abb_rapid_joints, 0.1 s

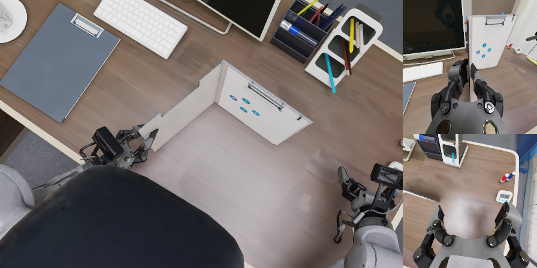R joints -88 -74 112 -117 -58 -24 65, 454 -336 198, 77 23 -60, 26 -96 -3, 121. L joints 141 -63 -74 -132 85 13 22, 259 154 244, 96 -29 -2, -29 -96 1, 3. Camera 207 -16 1041, 13 9 -99, 54 -84 0
T_ROB_R: MoveAbsJ [-87.8,-73.7,111.9,-116.8,-57.9,-23.8,64.7], vmax, fine, tool0;
T_ROB_R: g_MoveTo 120.6;
T_ROB_L: MoveAbsJ [141.5,-63.1,-74.0,-132.3,84.9,12.8,21.9], vmax, fine, tool0;
T_ROB_L: g_MoveTo 2.7;

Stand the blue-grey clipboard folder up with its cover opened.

T_ROB_L: MoveAbsJ [141.3,-65.0,-71.6,-130.4,86.7,14.4,24.1], vmax, fine, tool0;
T_ROB_L: g_MoveTo 0.0;
